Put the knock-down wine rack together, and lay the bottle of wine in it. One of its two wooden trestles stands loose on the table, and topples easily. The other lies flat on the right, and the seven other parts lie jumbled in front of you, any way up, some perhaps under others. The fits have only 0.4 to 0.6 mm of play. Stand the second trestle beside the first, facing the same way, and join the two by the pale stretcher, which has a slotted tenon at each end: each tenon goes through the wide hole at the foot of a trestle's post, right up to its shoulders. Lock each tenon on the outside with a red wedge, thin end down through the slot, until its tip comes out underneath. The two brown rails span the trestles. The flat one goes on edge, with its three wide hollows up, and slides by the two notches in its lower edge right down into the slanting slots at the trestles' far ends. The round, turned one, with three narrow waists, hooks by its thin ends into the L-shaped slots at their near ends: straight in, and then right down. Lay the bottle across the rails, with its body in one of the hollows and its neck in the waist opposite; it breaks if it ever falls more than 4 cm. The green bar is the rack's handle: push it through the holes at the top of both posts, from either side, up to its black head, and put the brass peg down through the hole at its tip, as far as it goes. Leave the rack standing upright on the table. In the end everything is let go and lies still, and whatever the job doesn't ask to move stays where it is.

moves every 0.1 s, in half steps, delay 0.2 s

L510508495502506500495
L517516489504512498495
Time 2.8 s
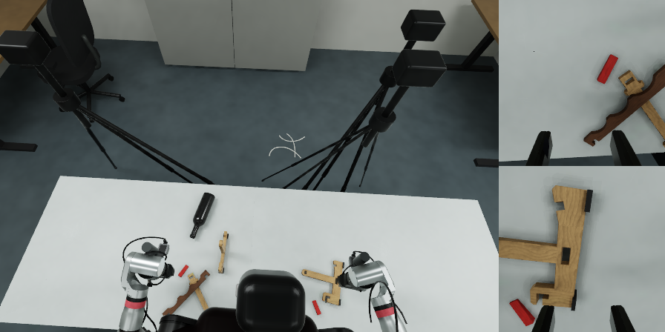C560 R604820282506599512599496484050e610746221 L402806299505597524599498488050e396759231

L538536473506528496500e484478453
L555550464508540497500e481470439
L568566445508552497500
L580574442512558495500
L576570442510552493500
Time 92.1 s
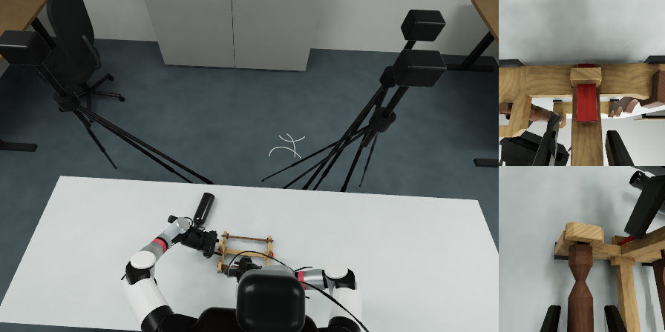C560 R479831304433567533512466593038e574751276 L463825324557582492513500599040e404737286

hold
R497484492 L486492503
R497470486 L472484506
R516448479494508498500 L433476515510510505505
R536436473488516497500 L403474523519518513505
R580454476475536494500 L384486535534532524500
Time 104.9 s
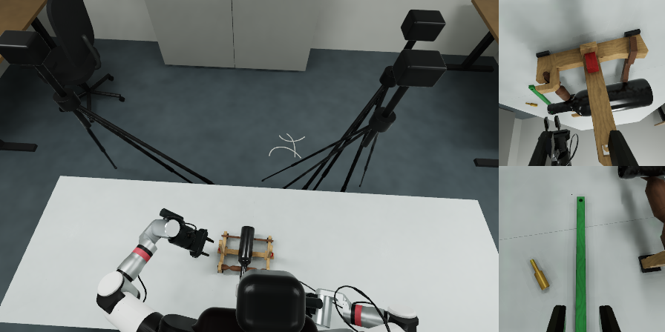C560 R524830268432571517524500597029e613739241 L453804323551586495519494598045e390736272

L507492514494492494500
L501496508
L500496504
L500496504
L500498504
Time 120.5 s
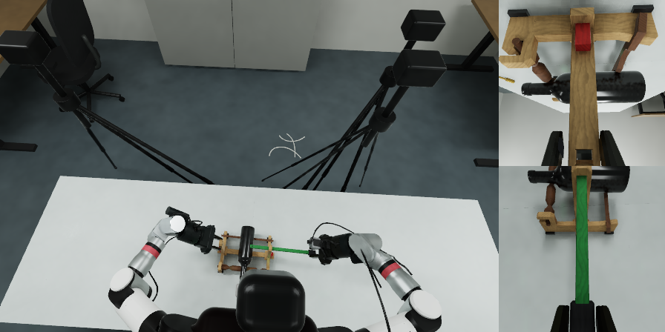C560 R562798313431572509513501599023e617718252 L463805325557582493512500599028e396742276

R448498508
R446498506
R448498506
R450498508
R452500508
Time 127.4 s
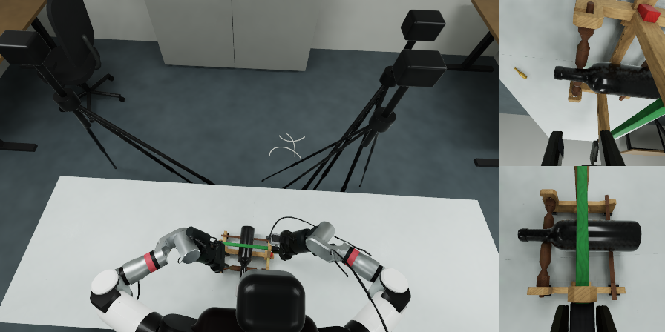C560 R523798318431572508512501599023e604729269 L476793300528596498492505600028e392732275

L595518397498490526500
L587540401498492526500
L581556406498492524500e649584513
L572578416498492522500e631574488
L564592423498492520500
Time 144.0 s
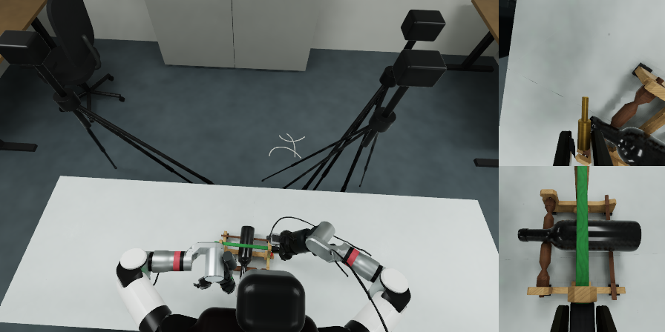C560 R523798318431572508512501599023e604729269 L470800289505598480464520591011e398727285

L468478557501494466490
L479476548501498466490
L467484567501492466490
L478488552501498466490
L469486572503494458490
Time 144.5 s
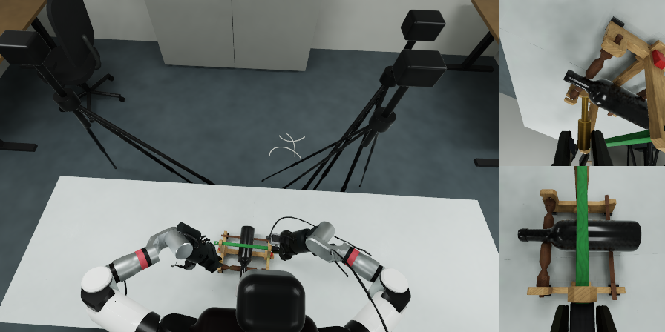C560 R523798318431572508512501599023e604729269 L464791305540590484473529592011e384718272

L480488552501498464490
L471488568501494458490
L470476586504500440490
L479490572500496450490
L505498540501496462490
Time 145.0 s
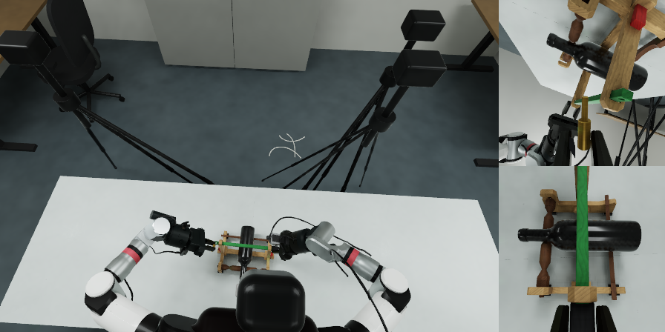C560 R523798318431572508512501599023e604729269 L455787323573567487485535593011e386728271

L521508516501498480490
L530516502
L522510498
L508504497
hold
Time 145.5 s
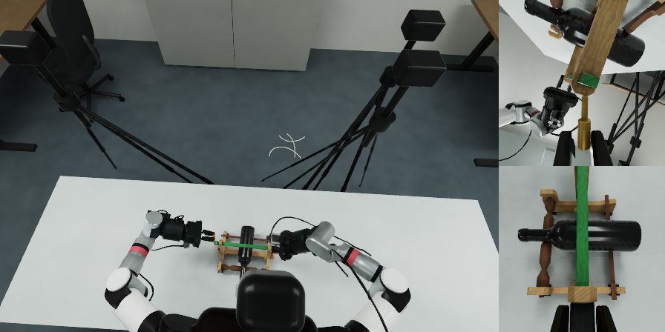C560 R523798318431572508512501599023e604729269 L458788328583554488489536592011e394739275

L504502498
L504502498
L504500498
hold
hold
hold
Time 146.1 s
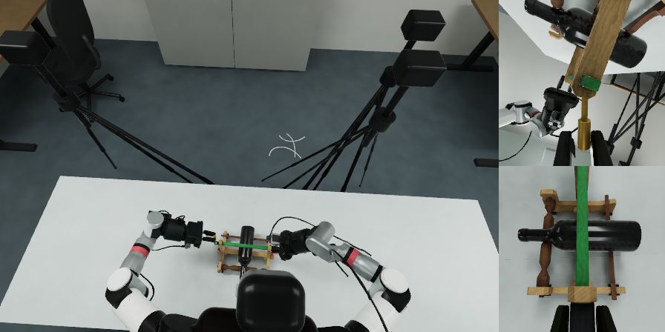C560 R523798318431572508512501599023e604729269 L459788328583554488489537592011e395740275

hold
L502502500500500498490
L504506500500500496490
L502504500
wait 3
L500502500
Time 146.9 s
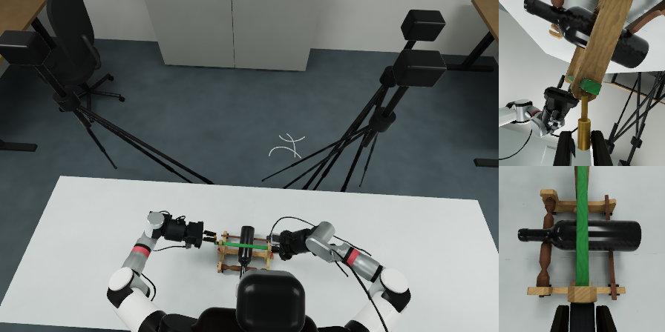C560 R523798318431572508512501599023e604729269 L459789328584553488490537592011e395741276

L500506498500500498490
L500508498
L500510500
L500508502
L502504502
L500504504
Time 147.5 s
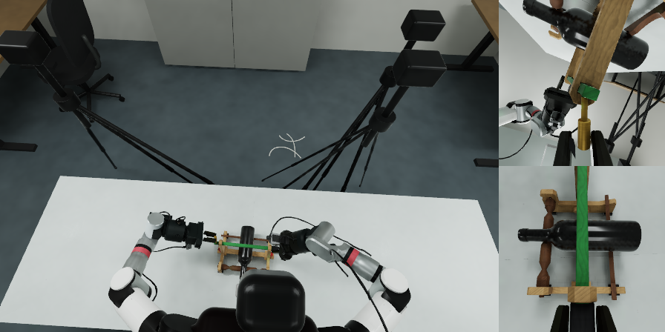C560 R523798318431572508512501599023e604729269 L459791328585552488490537592011e396742276

L500504506
L502504504
L502502504
L500502498516508495490
L499500492531518492490
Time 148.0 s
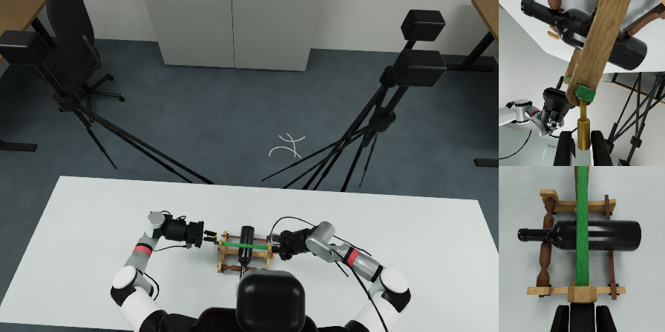C560 R523798318431572508512501599023e604729269 L459791329585552488490538592011e398742277

L499502490533518491490
L499504488532518494490
L499506490528516494490
L499506490524514496490
L500504494512508499490
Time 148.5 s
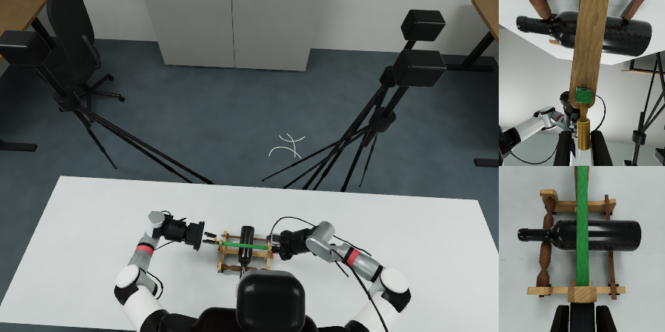C560 R523798318431572508512501599023e604729269 L459791326586549488508509599011e400744278

L500504496
hold
hold
hold
hold
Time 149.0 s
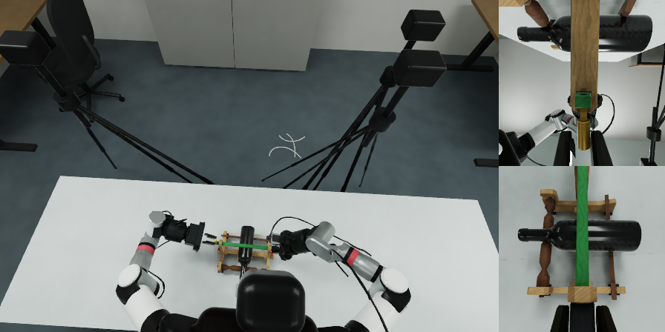C560 R523798318431572508512501599023e604729269 L459792326586549488512504599011e401744279

L500504500
L500508500
L500512500
L500516500
L500518500
L502518500
L502516500
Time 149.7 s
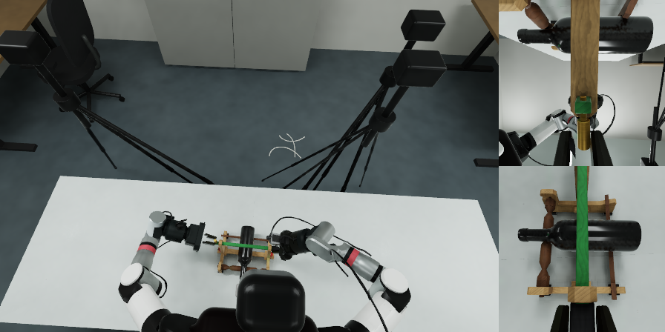C560 R523798318431572508512501599023e604729269 L459794326587548488512503599011e403745280

L500514500
L500510500
L500508500
L500504500
hold
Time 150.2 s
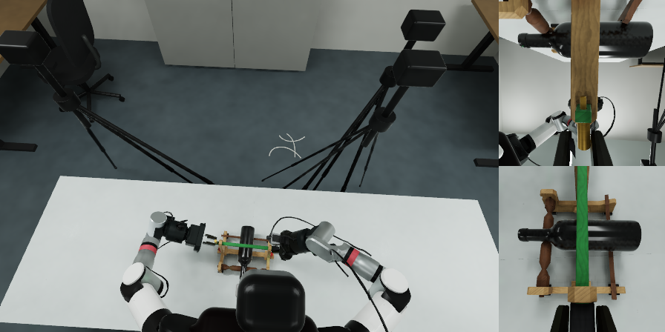C560 R523798318431572508512501599023e604729269 L459796326586549488512504599011e404745280

hold
R500500500500500500516 L500502500500500500514
R500500500500500500516 L500502500500500500514
R500500500500500500513 L500502502500500500510
L498498502
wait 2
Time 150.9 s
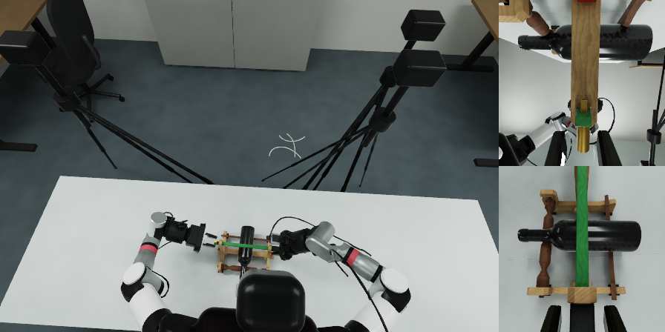C560 R523798318431572508512501599038e604728269 L459796326586549488512504599023e404746280

hold
R514490497 L486490503
R526480496 L472482504
R550462494 L447468510
R566448491 L427456513
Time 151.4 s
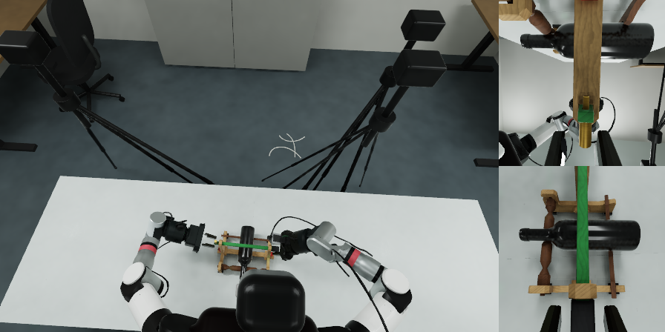C560 R525796318431572508512501599038e606726267 L456795325586549487512504599023e404744281

R556456496 L439462515
R536472495 L461472511
R516488495 L482488505
R506496498 L494496504
hold
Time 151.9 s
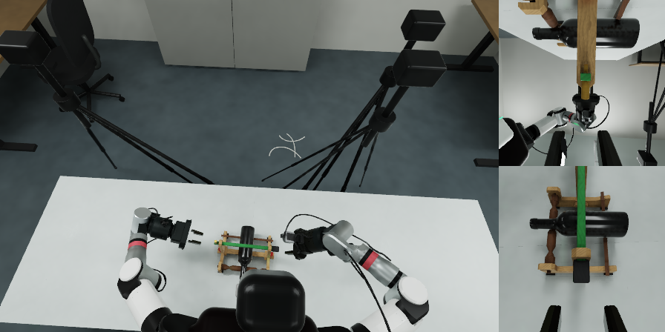C560 R536787317431572508512500599038e612719263 L444787328586549488512504599023e403740284

hold
hold
hold
hold
hold
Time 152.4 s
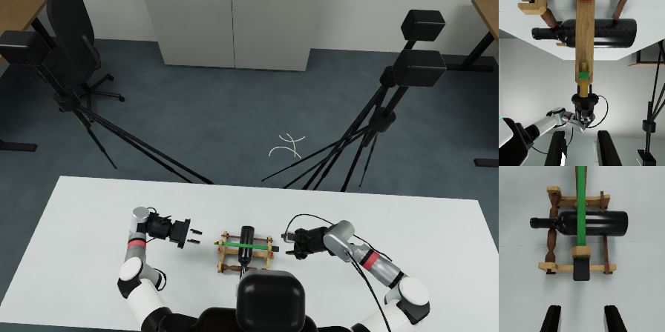C560 R536787317431572508512501599038e612719262 L444787328586549488512504599023e403739284

hold
hold
hold
hold
hold
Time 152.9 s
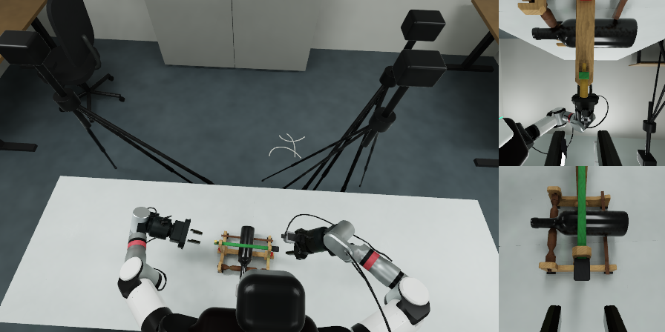C560 R536787317431572508512501599038e612719262 L444787328586549488512504599023e403739284

hold
hold
hold
hold
hold
